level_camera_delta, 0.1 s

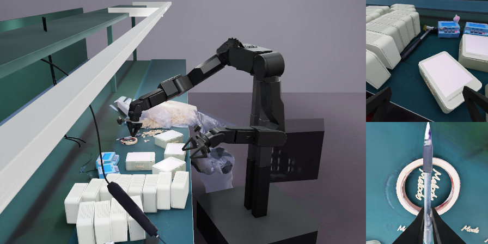R -296 802 1971, -13 99 -8, -50 1 87, 10. L 24 720 1549, -85 40 -34, -36 3 93, 99. Camera 840, 0 34 94, 100 0 0

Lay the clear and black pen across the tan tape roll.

R495491496500499502490 L500502501
